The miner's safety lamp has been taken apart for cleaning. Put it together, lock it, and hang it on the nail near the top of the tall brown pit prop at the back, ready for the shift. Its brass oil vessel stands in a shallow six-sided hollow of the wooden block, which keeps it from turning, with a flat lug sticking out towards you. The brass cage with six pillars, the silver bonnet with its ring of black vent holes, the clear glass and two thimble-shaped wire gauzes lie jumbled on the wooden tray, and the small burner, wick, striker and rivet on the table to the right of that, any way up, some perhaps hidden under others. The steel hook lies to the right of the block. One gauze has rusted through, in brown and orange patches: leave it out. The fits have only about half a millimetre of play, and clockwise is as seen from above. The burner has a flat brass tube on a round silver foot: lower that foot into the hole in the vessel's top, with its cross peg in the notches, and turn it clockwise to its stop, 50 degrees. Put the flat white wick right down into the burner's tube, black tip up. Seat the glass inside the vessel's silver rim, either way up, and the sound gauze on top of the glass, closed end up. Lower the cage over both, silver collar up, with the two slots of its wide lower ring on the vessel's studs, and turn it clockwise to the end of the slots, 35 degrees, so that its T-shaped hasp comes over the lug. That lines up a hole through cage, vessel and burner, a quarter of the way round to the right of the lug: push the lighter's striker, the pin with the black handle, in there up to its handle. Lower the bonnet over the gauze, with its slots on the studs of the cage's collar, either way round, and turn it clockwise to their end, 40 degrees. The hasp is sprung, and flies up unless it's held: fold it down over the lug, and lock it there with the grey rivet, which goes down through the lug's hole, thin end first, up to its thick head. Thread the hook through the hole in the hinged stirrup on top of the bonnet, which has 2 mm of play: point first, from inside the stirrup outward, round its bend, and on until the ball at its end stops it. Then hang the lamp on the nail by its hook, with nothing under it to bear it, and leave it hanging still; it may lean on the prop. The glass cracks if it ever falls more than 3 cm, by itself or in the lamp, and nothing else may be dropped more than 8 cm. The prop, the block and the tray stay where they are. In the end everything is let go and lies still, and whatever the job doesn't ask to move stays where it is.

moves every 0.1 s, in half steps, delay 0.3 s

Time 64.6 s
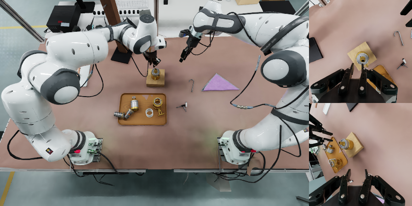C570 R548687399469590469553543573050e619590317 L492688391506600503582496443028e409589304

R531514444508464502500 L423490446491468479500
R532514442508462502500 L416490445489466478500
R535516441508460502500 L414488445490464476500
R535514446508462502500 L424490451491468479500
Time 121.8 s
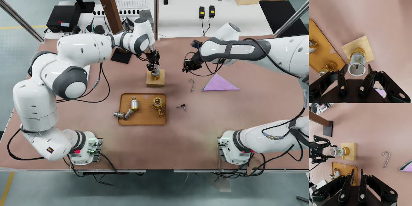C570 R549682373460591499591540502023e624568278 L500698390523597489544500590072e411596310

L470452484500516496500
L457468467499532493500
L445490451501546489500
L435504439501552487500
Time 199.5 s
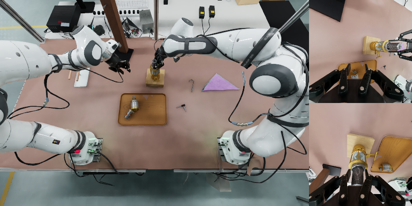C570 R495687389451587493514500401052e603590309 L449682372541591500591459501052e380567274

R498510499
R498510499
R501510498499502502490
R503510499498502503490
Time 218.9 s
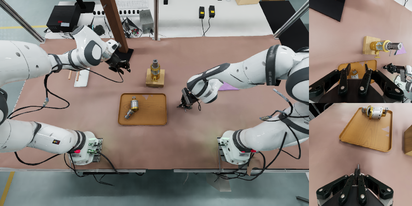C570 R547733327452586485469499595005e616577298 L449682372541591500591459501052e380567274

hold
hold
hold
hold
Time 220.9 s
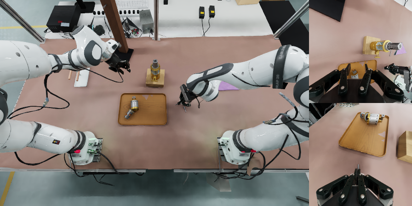C570 R543726329452586485469500595005e616575293 L449682372541591500591459501052e380567274

R484532516
R484528516
R486526517
R486524517
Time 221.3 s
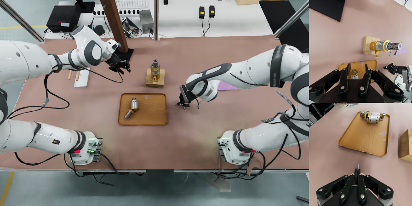C570 R543728329452586484469501595005e616576295 L449682372541591500591459501052e380567274

R486524517
R489526512
R493528505
R496524500
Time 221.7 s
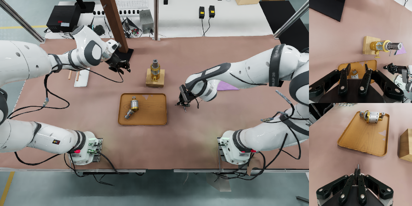C570 R542728330452586484470500595005e616576296 L449682372541591500591459501052e380567274

R498516499
R498506499
R498500499
R499496497
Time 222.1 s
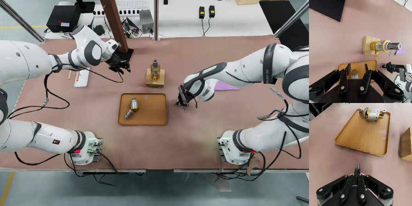C570 R541732331453587484468500595005e615579300 L449682372541591500591459501052e380567274

R501494498
R501494498
R501494498
R499494497
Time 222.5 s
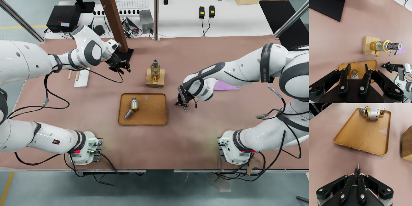C570 R541734331453587484468500595005e614580302 L449682372541591500591459501052e380567274

R502494497
R501494498
R501494498
R501494498
R501494498
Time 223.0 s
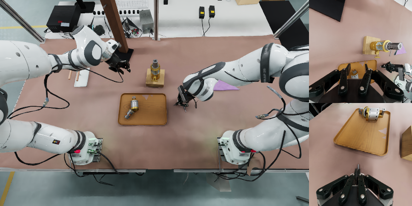C570 R541733331452586484469500595005e614580302 L449682372541591500591459501052e380567274

R503494499
R503494499
R503494499
R503494499501500498519
R504496497501500498519
R504498497501500498519
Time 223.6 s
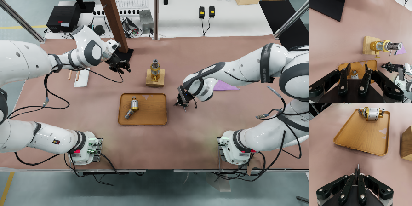C570 R541733331452586484469500595005e614580302 L449682372541591500591459501052e380567274

R505500496499500497506
R506502494
R505502496
R504502497
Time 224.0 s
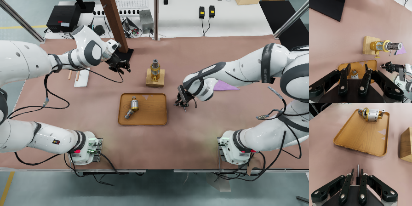C570 R540733331452586485469499595024e614579301 L449682372541591500591459501052e380567274

hold
hold
hold
hold
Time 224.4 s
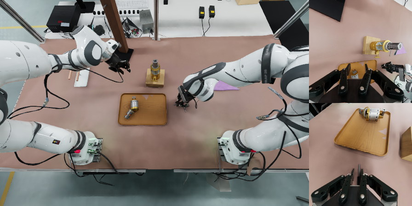C570 R541733331452587485469499595024e614579301 L449682372541591500591459501052e380567274

R505486503
R511472504499500502500
R518456505
R521444503
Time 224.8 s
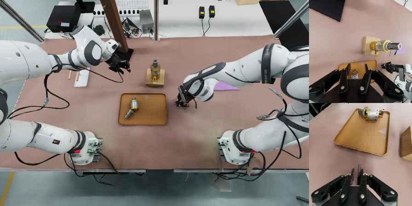C570 R541733331452587485470500595024e614579300 L449682372541591500591459501052e380567274

R530434503
R538428505
R535450503497498501508
R529476502497498501508
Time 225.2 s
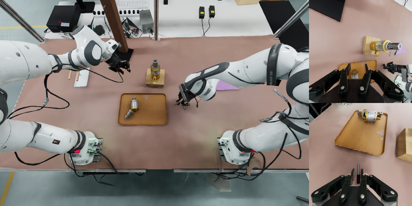C570 R543727332452587486471500596024e616576294 L449682372541591500591459501052e380567274

R520500497497498501507
R514516496
R509522500
R504520505
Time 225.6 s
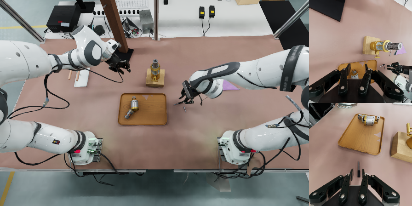C570 R547721333453587487471499596032e618572287 L449682372541591500591459501052e380567274

R500518504497496505500
R497516505497496505500
R495516504497496505500
R494516506497496505500
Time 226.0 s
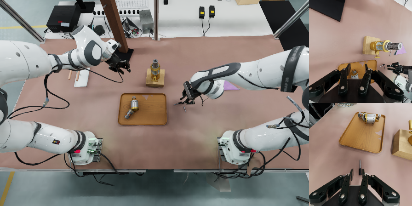C570 R549722332453587486471500596032e619572286 L449682372541591500591459501052e380567274

R494516506497496505500
R494514506497496505500
R490510506499496506500
R487504507
R486498504
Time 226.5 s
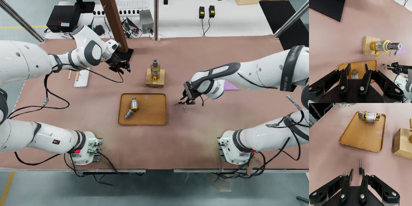C570 R550723332453587485471501596032e619572288 L449682372541591500591459501052e380567274

R490494501
R495492497
R497494496
R502494497
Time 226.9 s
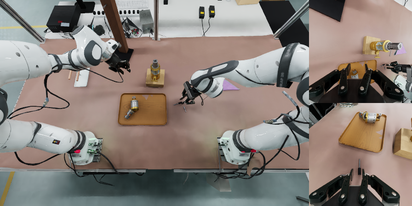C570 R548724334452586484469501595032e619573291 L449682372541591500591459501052e380567274

R504494497
R504496500
R505496498
R507496499
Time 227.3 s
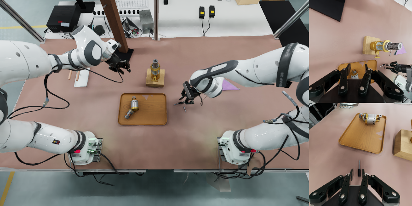C570 R547724333451586484469501595032e619573291 L449682372541591500591459501052e380567274

R507496499
R507496499
R505496498
R506498497
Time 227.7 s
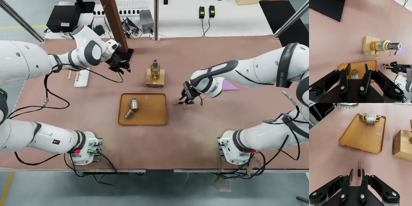C570 R547724333451586484470500595032e619573291 L449682372541591500591459501052e380567274

R504498497
hold
hold
hold
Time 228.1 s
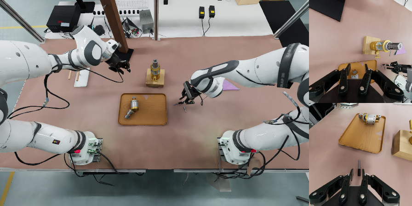C570 R548724333451586485470500595032e619573291 L449682372541591500591459501052e380567274

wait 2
R500514500
R501524503498500499500
R501536503
R498542503499498497500
R497546505
R494546506
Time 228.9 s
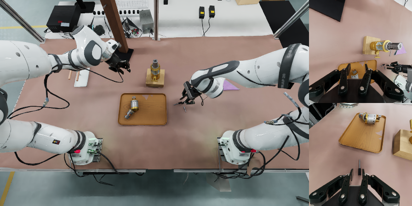C570 R549724333452586485470500595032e619573291 L449682372541591500591459501052e380567274

R491542509
R487534511
R485526515
R485522515
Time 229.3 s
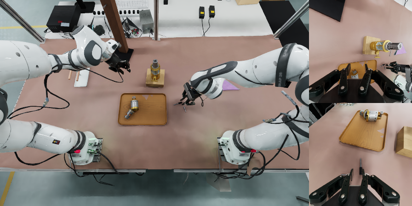C570 R550727332453587484469501595032e619574293 L449682372541591500591459501052e380567274

R486520513
R486522513
R486526513
R486528508
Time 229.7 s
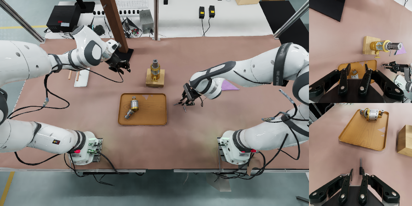C570 R550728332453587484469501595032e618575294 L449682372541591500591459501052e380567274

R487530507
R488528505
R490524506
R490522506500500500492
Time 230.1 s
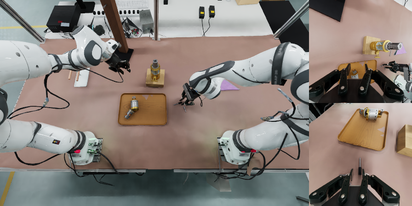C570 R549729333453587484469500595032e618576296 L449682372541591500591459501052e380567274

R490520506500500500492
R490518506500500500489
R490516506
R491514504
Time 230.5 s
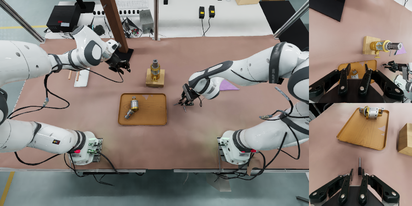C570 R549731333453587484469501595024e618577298 L449682372541591500591459501052e380567274

R493514505
R493514505
R493514505
R494512503
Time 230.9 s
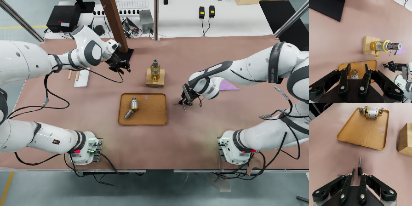C570 R549731333453587484469501595020e617577299 L449682372541591500591459501052e380567274

R496508503
hold
hold
R503496502502500501481
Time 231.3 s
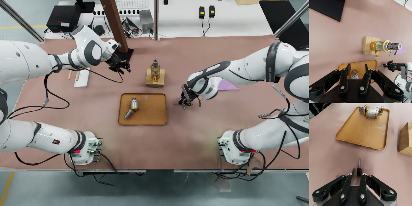C570 R548733333453587484469501595020e617578300 L449682372541591500591459501052e380567274

R504494500502500501481
R504494500500500500482
R504494500500500500488
R503494499500500500488
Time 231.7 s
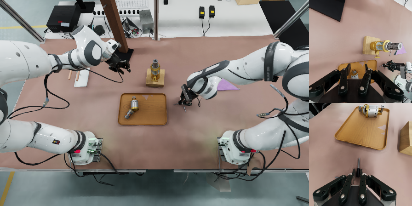C570 R547734333452586484469501595015e617579302 L449682372541591500591459501052e380567274

R503494499500500500488
R503494499
R503494499
R503494499
R504494497
R504496497
R503496495
R503498495
R504500493
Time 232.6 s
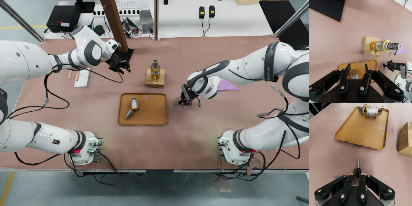C570 R547733334452586484469500595012e617579301 L449682372541591500591459501052e380567274

R501500494
R500500496
hold
hold
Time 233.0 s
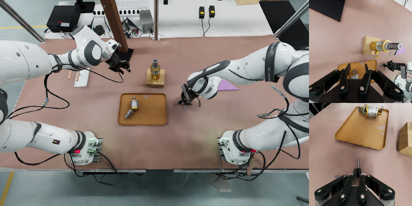C570 R548733334452587484469500595012e617579301 L449682372541591500591459501052e380567274

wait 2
R500490500
R500482500
R500468500
R500456500
R503440499
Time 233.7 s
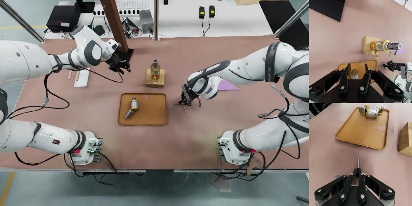C570 R547733333452586484469500595012e617578300 L449682372541591500591459501052e380567274

R505428498
R501430523502504497490
R495436550502512497490
R488446571501516498490
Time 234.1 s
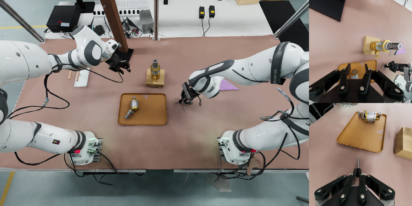C570 R546727334451585484469500595012e618575295 L449682372541591500591459501052e380567274

R490468556501512498490
R483478568500514500490
R476486580497516501490
R470486595497518501490
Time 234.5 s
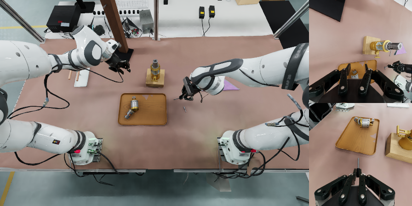C570 R546717339450586488475499597012e620571287 L449682372541591500591459501052e380567274

R471494582499514502490
R466500586498514503490
R464506590496516503490
R461508604496518503490
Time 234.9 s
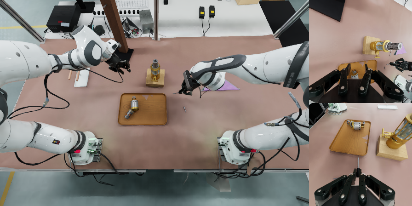C570 R544711350449586494484498599012e620572287 L449682372541591500591459501052e380567274

R466512591497516501490
R464516594499516502490
R463518600499518502490
R460514610499520502490
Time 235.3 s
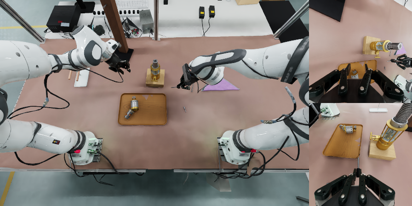C570 R541708359447584496491499600012e620573290 L449682372541591500591459501052e380567274

R465518593500516500490
R459520591502516501490
R455522585502516501490
R453522581500516500490
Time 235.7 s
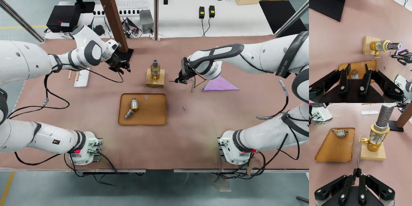C570 R537706370445583500499500600012e620575296 L449682372541591500591459501052e380567274

R455524578500514500490
R461526570500514500490
R471530557501510498490
R471532544501506498490
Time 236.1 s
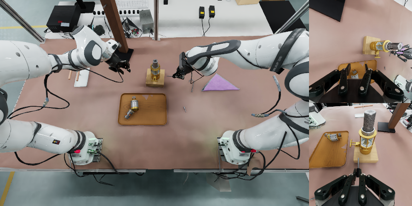C570 R532704380443582504507500600012e619578301 L449682372541591500591459501052e380567274

R470532534
R470530529
R476530528
R476530528503504495490
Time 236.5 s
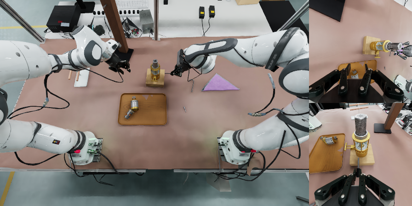C570 R529704383442581505510501599012e618580304 L449682372541591500591459501052e380567274

R476532528503504495490
R476532528
R476532528
R477532529
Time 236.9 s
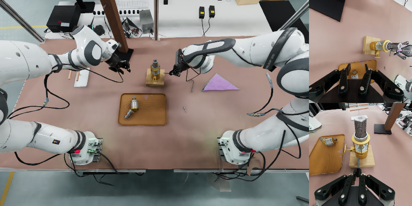C570 R527704384442581506511501599012e617581304 L449682372541591500591459501052e380567274

R482534529
R486534529
R489534528
R490532526
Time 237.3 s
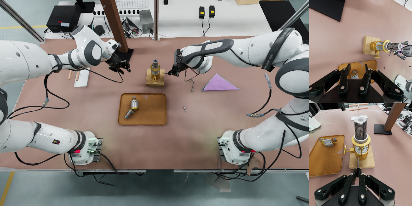C570 R525704384442582506511501599012e616581305 L449682372541591500591459501052e380567274

R490532526
R488530521
R490526513
R496518507
